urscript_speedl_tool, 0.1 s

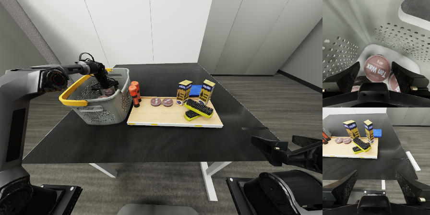R 309 237 124, -1 63 78, 100 -1 2, 106. L -389 380 583, -22 90 38, 88 2 48, 90. Camera 439, -1 68 73, 100 1 0

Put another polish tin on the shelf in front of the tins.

speedl(in_tool([0.000, 0.000, 0.000, 0.00, 0.00, 0.00]), a=5) # right
rq_move(2) # right
speedl(in_tool([-0.013, -0.003, 0.013, 0.00, 0.00, 0.00]), a=5) # left
rq_move(134) # left
